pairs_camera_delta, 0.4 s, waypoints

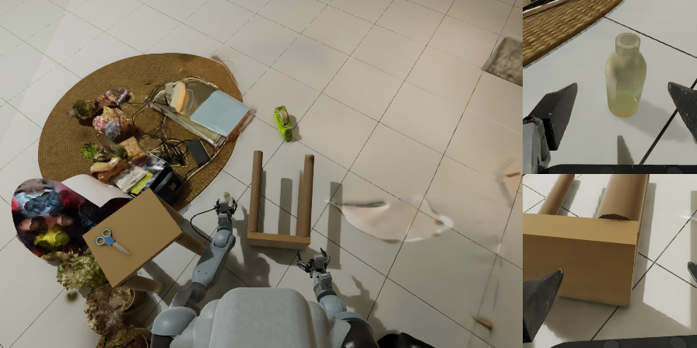R 216 340 1202, -11 -48 87, 99 -11 6, 101. L -195 137 1470, -8 -58 81, 100 -8 4, 75. Camera 1458, -1 -41 -91

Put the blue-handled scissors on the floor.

L: position x=-26 y=+1 z=-108 rotation rx=+1.2 ry=-2.3 rz=-5.9 grip=+1
